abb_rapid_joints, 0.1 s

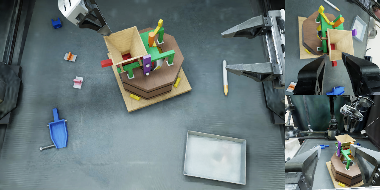R joints 0 -56 69 0 -15 -1, -8 -174 297, -3 100 2, 100 3 4, 62. L joints 26 -14 23 -34 50 13, 84 82 242, -16 -66 -73, -85 -29 45, 31. Camera -247 -8 722, 33 1 -94, 0 -100 0
T_ROB_R: MoveAbsJ [0.3,-56.4,69.1,-0.4,-14.7,-1.2], vmax, fine, tool0;
T_ROB_R: g_MoveTo 62.4;
T_ROB_L: MoveAbsJ [25.9,-13.6,23.0,-33.7,49.9,12.6], vmax, fine, tool0;
T_ROB_L: g_MoveTo 30.7;

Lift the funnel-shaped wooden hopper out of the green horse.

T_ROB_L: MoveAbsJ [27.5,-11.4,20.5,-35.4,52.7,13.6], vmax, fine, tool0;
T_ROB_L: g_MoveTo 30.4;
